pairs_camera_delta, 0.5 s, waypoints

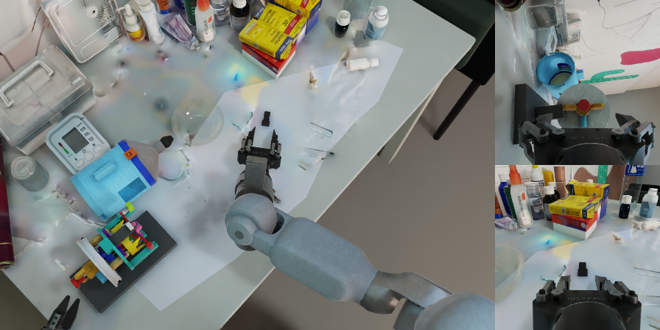R 37 -77 1373, 12 -61 78, 99 14 -4, 40. L -330 250 1147, 37 -89 28, 9 -26 -96, 101. Camera 1280, 0 -35 -94

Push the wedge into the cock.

R: position x=+3 y=-13 z=+16 rotation rx=+0.3 ry=+0.3 rz=-0.3 grip=+1 | L: position x=+0 y=+0 z=+0 rotation rx=+0.0 ry=+0.0 rz=+0.0 grip=+1
